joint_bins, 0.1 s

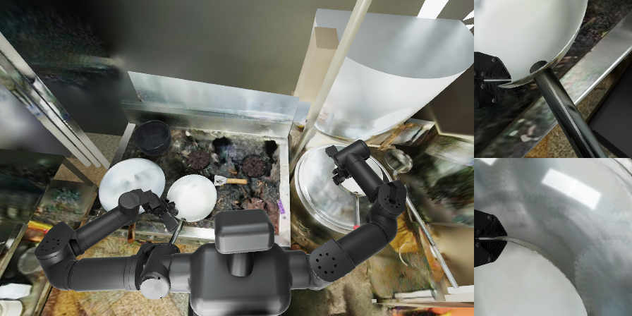R joints -89 -64 95 -80 -62 78 15, 466 -537 102, 8 -21 -97, 37 -90 23, 4. L joints 38 89 12 -127 -26 -9 -52, 308 300 65, 15 -18 -97, -62 75 -23, 4. Camera -87 27 1232, 52 -3 -85, -1 -100 3

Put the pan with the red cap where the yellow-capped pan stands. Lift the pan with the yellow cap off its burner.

128 128 128 128 128 128 128 0 128 128 128 128 128 128 128 0
